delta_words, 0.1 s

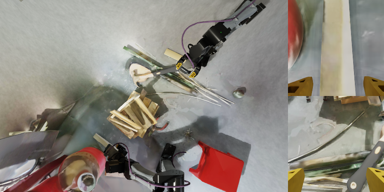R 231 784 268, -35 81 -47, -80 0 60, 71. L -194 978 -202, -51 81 27, 59 11 80, 57. Camera 1007, 0 99 16, 100 0 0

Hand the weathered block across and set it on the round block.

R right 0 tipaway 0 open 1 L right 35 up 49 near 21 ccw 3 tipleft 1 open 6
